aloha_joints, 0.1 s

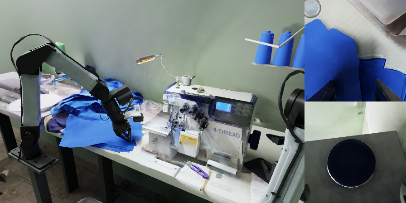R joints -23 108 26 70 -68 84, 362 -386 102, 70 71 -8, -12 1 -99, 98. L joints -43 100 57 -24 1 3, 279 138 30, 28 -29 -92, -72 -70 0, 43. Camera -352 -362 531, 79 47 -39, 52 -86 0
[-0.745, 1.744, 0.998, -0.415, 0.026, 0.050, 0.44, -0.406, 1.881, 0.449, 1.219, -1.195, 1.460, 1.00]

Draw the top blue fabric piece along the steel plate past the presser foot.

[-0.744, 1.753, 0.994, -0.417, 0.031, 0.051, 0.39, -0.406, 1.881, 0.449, 1.219, -1.195, 1.459, 1.00]
